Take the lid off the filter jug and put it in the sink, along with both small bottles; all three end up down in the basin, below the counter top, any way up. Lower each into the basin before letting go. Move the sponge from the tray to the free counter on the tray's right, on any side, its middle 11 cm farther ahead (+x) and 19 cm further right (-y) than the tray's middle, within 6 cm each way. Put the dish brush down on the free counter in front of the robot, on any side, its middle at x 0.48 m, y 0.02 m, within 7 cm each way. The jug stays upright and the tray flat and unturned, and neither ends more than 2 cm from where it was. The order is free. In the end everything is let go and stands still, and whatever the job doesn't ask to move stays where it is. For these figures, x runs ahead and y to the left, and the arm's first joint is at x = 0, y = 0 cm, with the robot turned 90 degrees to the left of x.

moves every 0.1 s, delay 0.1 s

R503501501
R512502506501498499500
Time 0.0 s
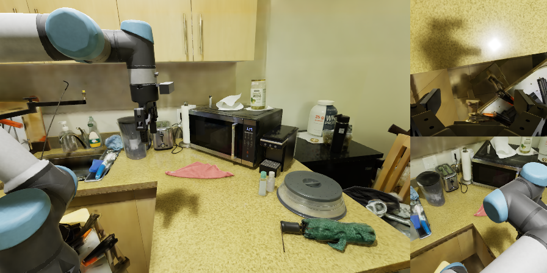C519 R457550389499600500500500400085

R527505512503495497500
R544509520505492496500
R563513528507489494500
R580519534508485492500
R595525540509483490500
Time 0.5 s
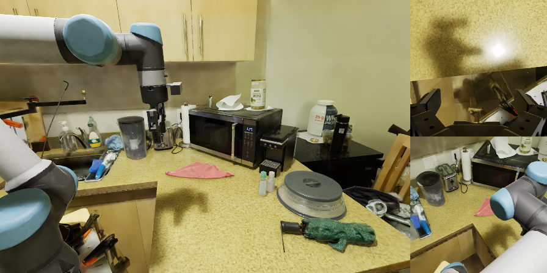C519 R467551393502600504506504400085

R607532544510480488500
R615539547511478486500
R590533536508482488500
R593538536508481487500
R595545536508480485500
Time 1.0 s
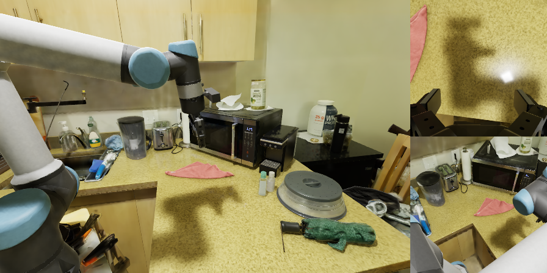C519 R497560405512598515526511404085

R602553538508478483500
R606562539508476481500
R603567537508475480500
R597570534507475480500
R587571530506477480500
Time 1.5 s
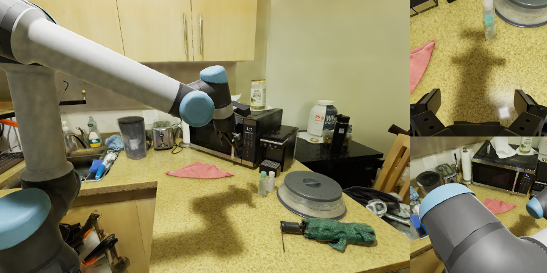C519 R527575416525593527549512414085

R575569525505478481500
R563564520504481482500
R551557516503484485500
R539547512502487487500
R527535508501490491500
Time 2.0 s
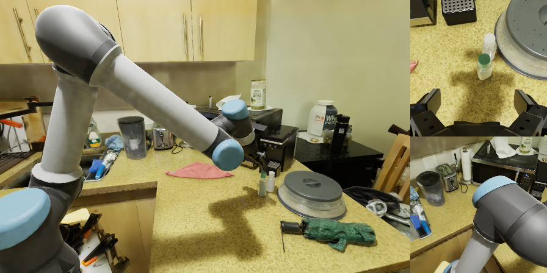C519 R549594423535585538568504427085

R516524505500494494500
R509515502500496497500
R504509501
R502505500
R501503499
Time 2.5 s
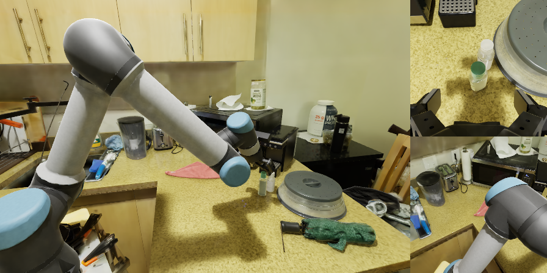C519 R555601425538583541573500432085

R501503499
R500502499
hold
hold
hold
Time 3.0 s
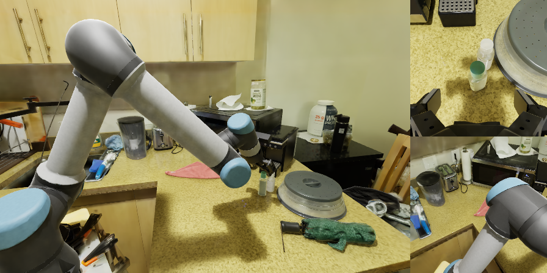C519 R555602424538583541574500432085

hold
R506511506
R517537518
R527563530
R529570534
R522557528
R514539520
R507522512
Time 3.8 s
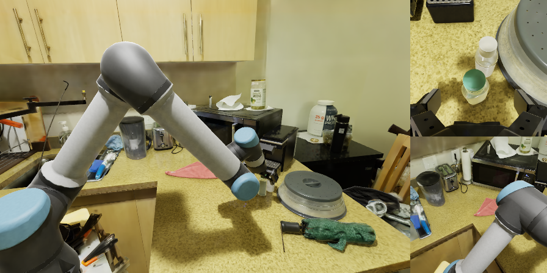C519 R562617431538583541573500432085

R503510507
R501504504
R500502503
R500500502
hold
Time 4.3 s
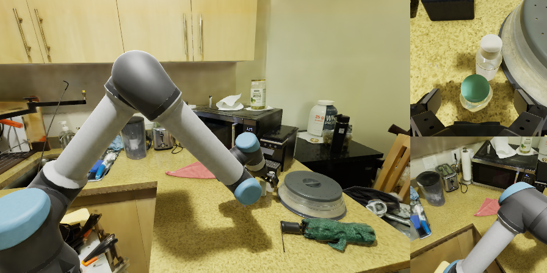C519 R563621433538583541573500432085

hold
hold
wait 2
R500499499500500500460
R500499499500500500460
R500499499500500500460
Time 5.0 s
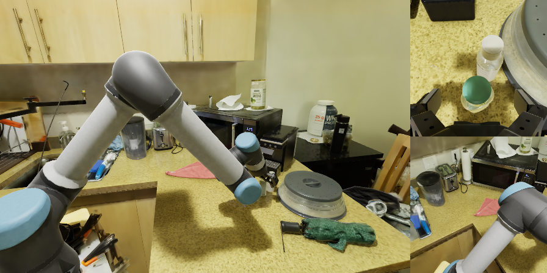C519 R563621433538583541573500432085

hold
R500500500500500500460
R500500500500500500460
R500500500500500500460
R500500500500500500460
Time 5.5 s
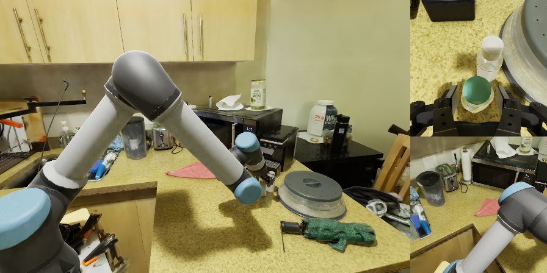C519 R563621433538583541573500432040

R500500500500500500465
R500500500500500500467
R500500500500500500467
R500500500500500500467
hold
R500500500
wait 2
R499486499
R498471498
R493457492
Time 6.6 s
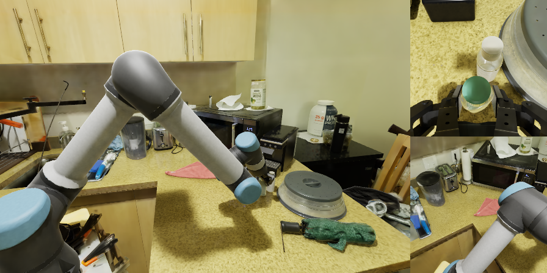C519 R563620433538583541573500432033

R488447487
R483441481
R480439477
R483453481
R488468487
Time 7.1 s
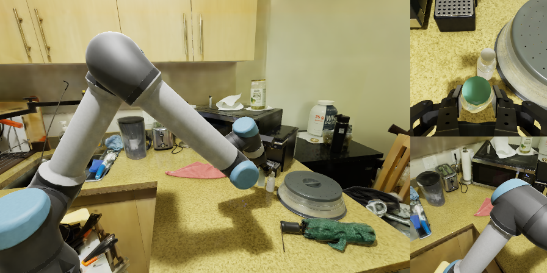C519 R559605429538583541573500432033

R493482492
R496491496
R498496498
R499498499
hold
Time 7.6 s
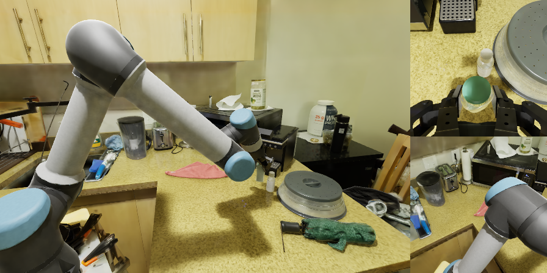C519 R557598427538583541573500432033

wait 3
R493500508500499500490
R472498529501495501490
R439495559502488503490
R396492591503480506490
R406492580502482505490
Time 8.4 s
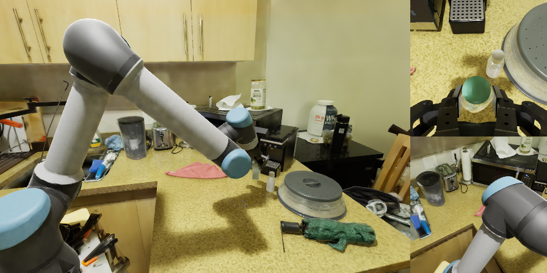C519 R551598433535583543576501435033

R369490597502477507490
R397493572502482505490
R355491586502476507490
R385493564502481506490
R337491573502474508490
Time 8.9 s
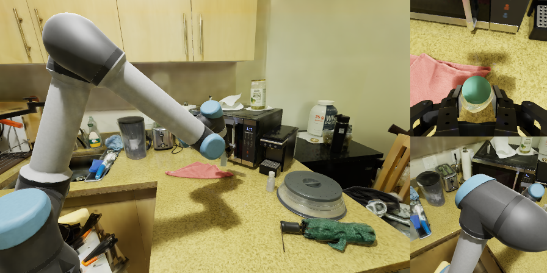C519 R518595459520584551588508453033

R370493554501479507490
R401495538501484505490
R361494540500478507490
R390495529500483506490
R333493529500475509490
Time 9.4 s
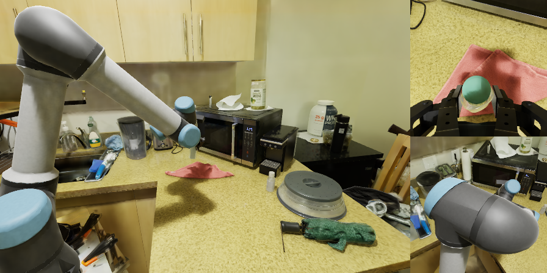C519 R480593476503584555595514473033

R365495520500480507490
R396496513500484505490
R361495504499479507490
R392497501499483505490
R345496490498476508490
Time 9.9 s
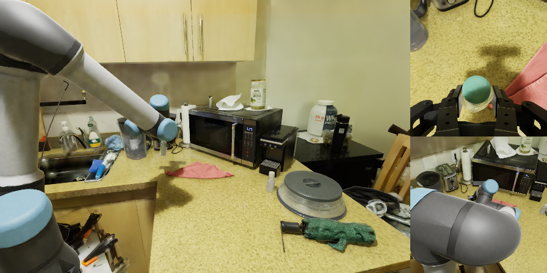C519 R441591483486583554598521493033

R377497489498481506490
R348496474498476508490
R385497477498482506490
R368497464497479507490
R402498470498484505490
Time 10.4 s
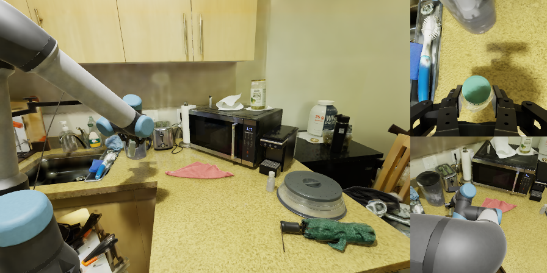C519 R401590479469582547595528514033

R394499461497482506490
R400499458497483505490
R415499461498485505490
R439500471498489503490
R462500481499493502490
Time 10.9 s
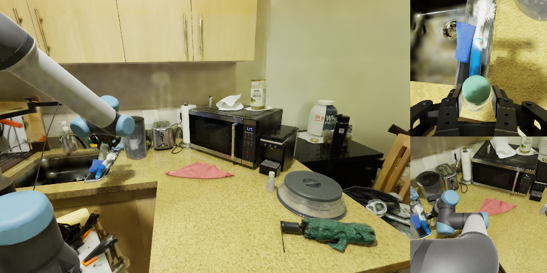C519 R371590469457581539589533530033

R480500490499496501490
R490500495
R495500497
R497500498
R498500499
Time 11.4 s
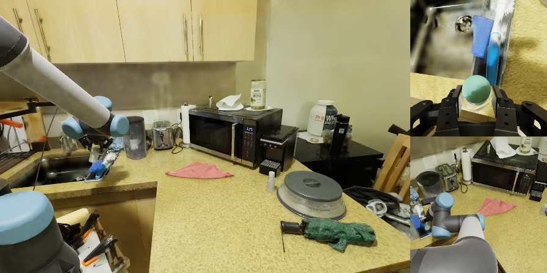C519 R364590466454581536588535533033

hold
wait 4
R498501504501499500490
R490504512502495499490
R477510525503488498490
R459518541505480496490
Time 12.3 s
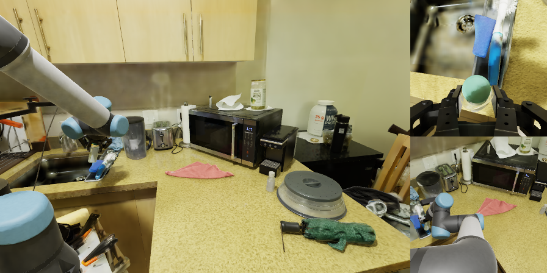C519 R363590466453581535587535535033

R438528554507471494490
R416542564510464493490
R393558567512457493490
R411550552510466494490
R394563547511463495490
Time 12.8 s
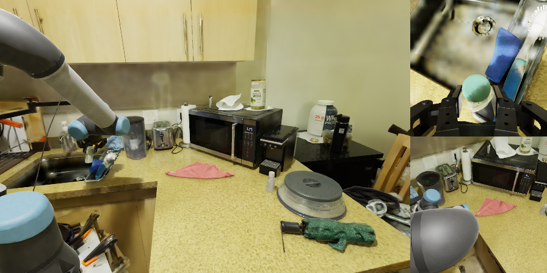C519 R344599482449582527574526562033

R379577539511460495490
R401564528509468496490
R385579520510464496490
R414560511508474497490
R399575503509470497490
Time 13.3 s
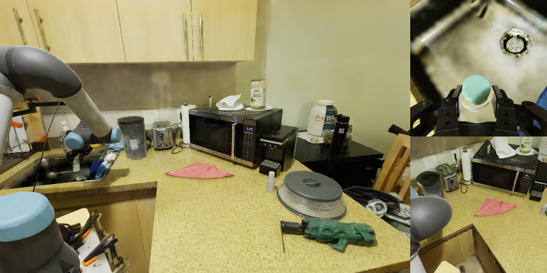C519 R312619494445582515547516587033

R388587493510467497490
R408572492508473498490
R403579483509471498490
R407579477509473499490
R414575473508475499490
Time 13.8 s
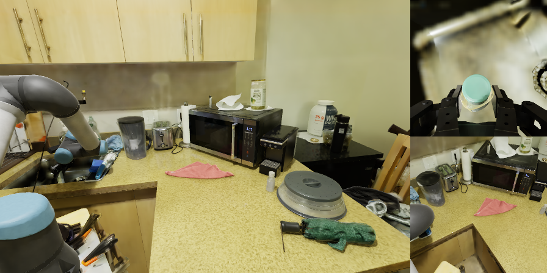C519 R283641493444583505519507598033

R431562476507479500490
R453543482504486500490
R472527489503491500490
R486515494501496500490
R493508498
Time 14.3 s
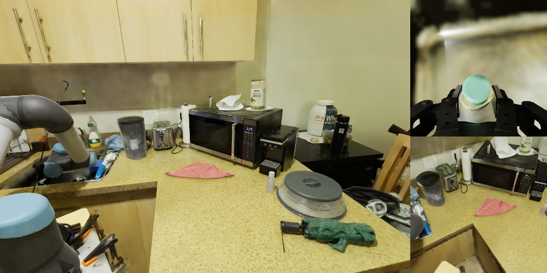C519 R264657487444583499500501600033

R497504499
R498502500
hold
hold
hold
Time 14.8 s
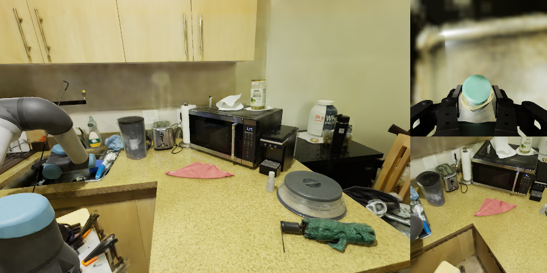C519 R263659486444583499499500600033

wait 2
R501500500500500500525
R501500500500500500525
R501500500500500500525
R501500500500500500525
R501500500500500500520
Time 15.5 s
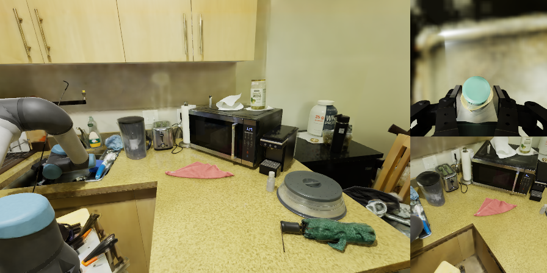C519 R263659486444583499499500600045

R501500500500500500505
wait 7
R512481505497506502500
R524463509493513504500
R537446512490519506500
R547435513488523507500
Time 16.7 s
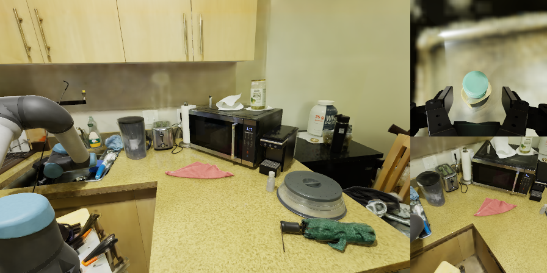C519 R265655487443582499503503600058

R552430512487525508500
R555428510486525508500
R543444506490519506500
R543445503489519507500
R545445501489520507500
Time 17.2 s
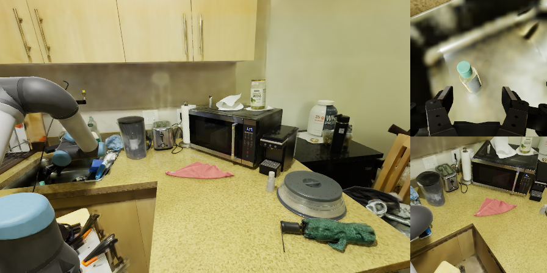C519 R280636490437578504525516595058

R535457500491516506500
R525469500493512504500
R515482500496507502500
R507491500498503501500
R503495499
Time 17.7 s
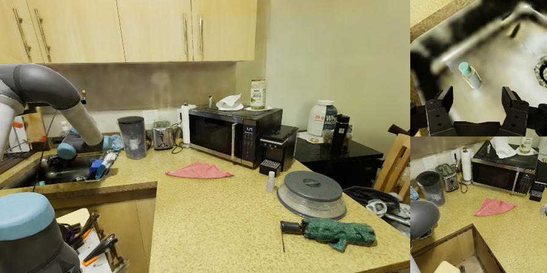C519 R289624491434575507538525589058

R501498499
hold
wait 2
R507500500499503498500
R526497499498510494500
R555493497496520487500
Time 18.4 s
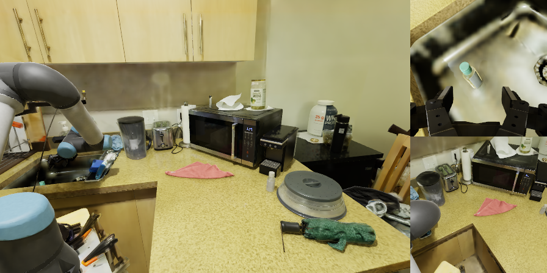C519 R290623490434575507539526588058

R588487492494532481500
R618482484493543475500
R600484485495536480500
R614481476496542478500
R620479467497545478500
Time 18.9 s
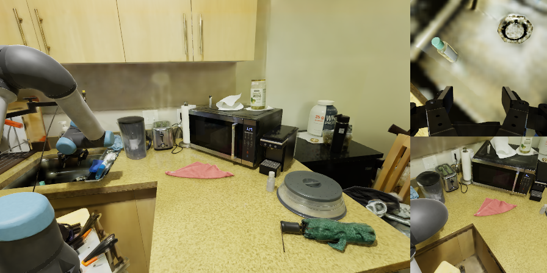C519 R315620487453586520568521570058

R626477459498548477500
R600481465499538482500
R589483465500535484500
R567487471501527488500
R546491480501518492500
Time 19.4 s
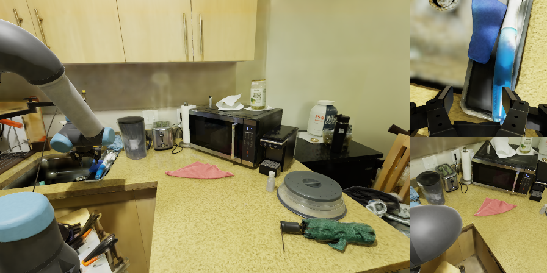C519 R347614476483594531594506534058

R528494487501511495500
R515496494501506497500
R507498498501503499500
R504499500
hold
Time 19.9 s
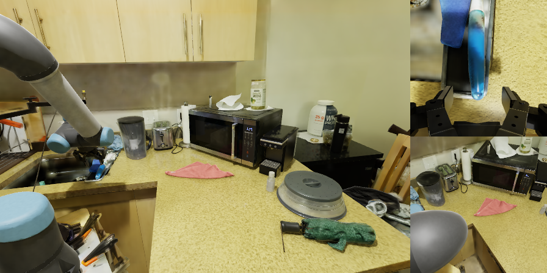C519 R356612472492594533597500522058

hold
hold
hold
hold
hold
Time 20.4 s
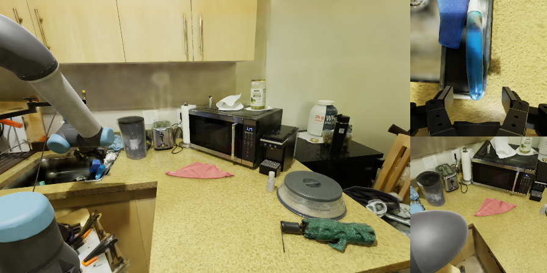C519 R356612472492594534598500522058

hold
R497510508
R491533525499499500500
R485558541500498500500
R483565544
R486554535
R490537523
R493521512
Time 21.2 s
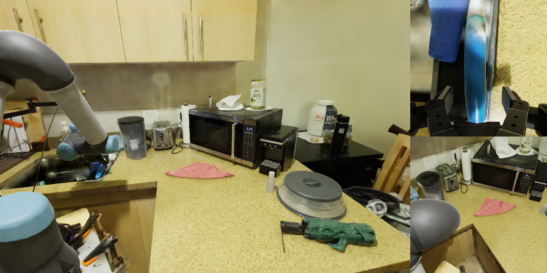C519 R353626482492594533597500523058

R496511506
R497504502
hold
R500497499
R501496498
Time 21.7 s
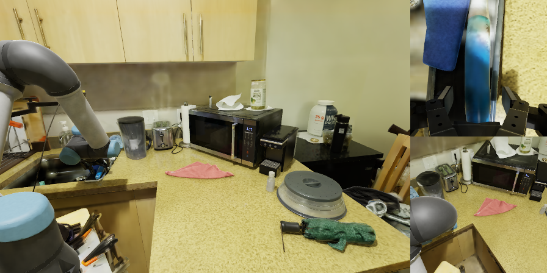C519 R352631485492594534597500523058

R501496498
R501496498
R501497498
R501499498
hold
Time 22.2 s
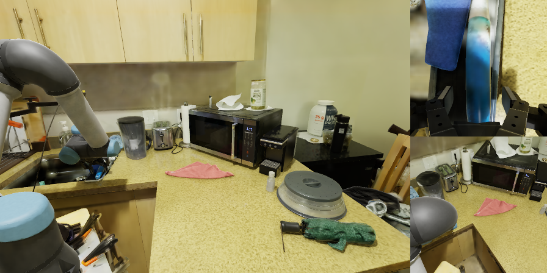C519 R352630484492594534597500524058

hold
hold
hold
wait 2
R500500501500499500460
R500500501500499500460
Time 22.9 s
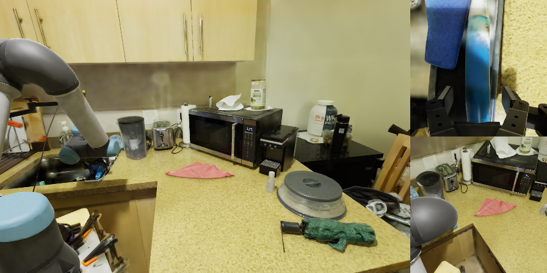C519 R352629484492594534597500523058

R500500501500499500460
hold
R500500501500500500460
R500500500499500500471
R500499500499500500471
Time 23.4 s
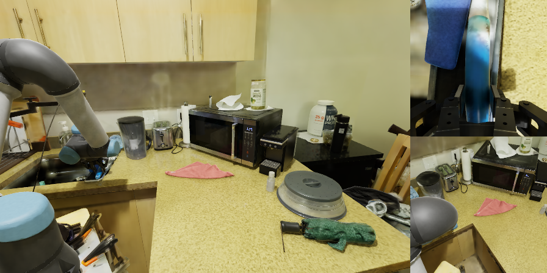C519 R352629484492594534597500524029

R500499500500500500471
hold
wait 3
R502481493
R504464487
R509448474
